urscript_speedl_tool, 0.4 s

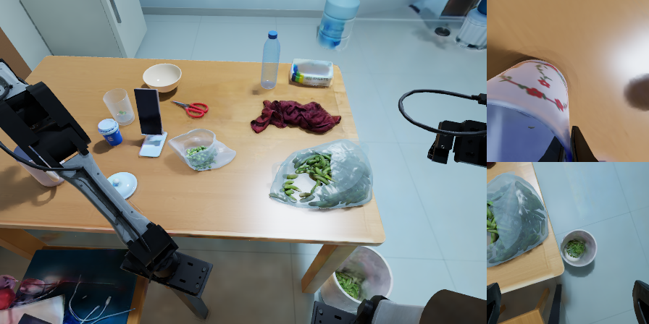R 387 380 290, 17 88 44, 95 -2 -32, 98. L -546 586 500, -9 99 9, 64 -1 76, 6. Camera 698, 0 80 60, 100 0 0

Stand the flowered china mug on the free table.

speedl(in_tool([0.000, 0.000, 0.000, 0.00, 0.00, 0.00]), a=5) # right
rq_move(0) # right
speedl(in_tool([-0.016, 0.001, -0.124, 0.02, -0.01, 0.00]), a=5) # left
rq_move(255) # left
